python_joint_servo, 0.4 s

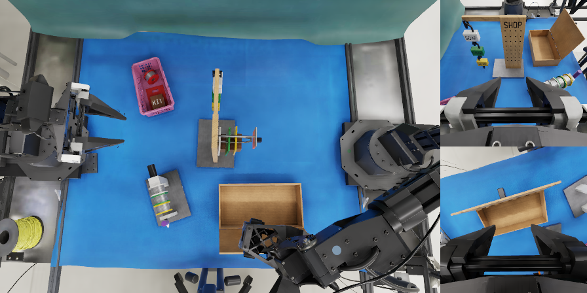R joints 33 5 -2 1 80 -43, -219 -127 222, -5 7 -100, 23 97 6, 60. L joints 2 -57 62 -7 16 6, 0 196 250, -1 -90 -44, -100 0 0, 42. Camera -132 -15 771, 19 0 -98, 2 -100 1
right.servo_j([0.584, 0.084, -0.030, 0.009, 1.395, -0.758])
right.gripper.move(0.060)
left.servo_j([0.039, -0.991, 1.083, -0.117, 0.275, 0.112])
left.gripper.move(0.042)

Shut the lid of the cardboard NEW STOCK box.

right.servo_j([0.673, 0.216, -0.158, 0.061, 1.556, -0.839])
